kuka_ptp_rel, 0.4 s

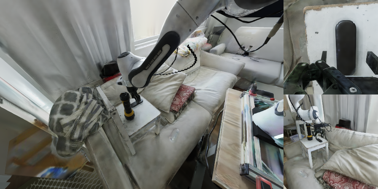R joints 5 60 12 -83 -21 137 -43, 666 171 327, -4 -6 -100, -94 34 1, 71. Camera 320 486 827, 48 -54 -69, -78 -62 -6

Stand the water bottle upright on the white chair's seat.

PTP_REL {A1 7.77, A2 -11.18, A3 -10.51, A4 -19.89, A5 -5.88, A6 16.08, A7 22.82}
GRIP(74.1)
